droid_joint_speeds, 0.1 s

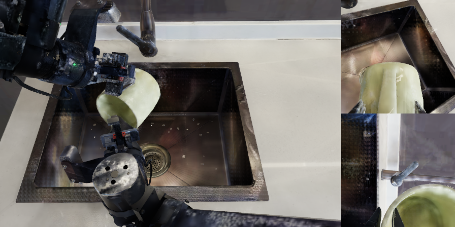R joints 57 110 60 38 43 -84, 374 52 324, 96 23 -17, 17 3 99, 11. L joints -30 103 107 -51 10 -11, 409 43 413, 48 -48 -74, -44 -86 27, 47. Camera 74 -37 756, 60 -2 -80, -3 -100 0

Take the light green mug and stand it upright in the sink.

[0.00, 0.00, 0.00, 0.00, 0.00, 0.00, 1.00, 0.00, -0.01, -0.01, 0.01, 0.00, 0.00, 0.48]
